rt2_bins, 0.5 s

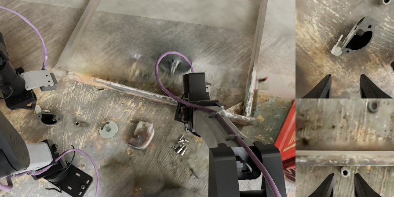R 352 -25 34, 37 8 -93, 24 -97 1, 22. L 116 391 127, -2 -1 -100, -54 -84 2, 32. Camera 23 -50 796, 36 21 -91, 49 -87 0

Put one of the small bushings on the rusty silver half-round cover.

0 128 128 121 128 128 128 192 128 128 128 128 128 128 163
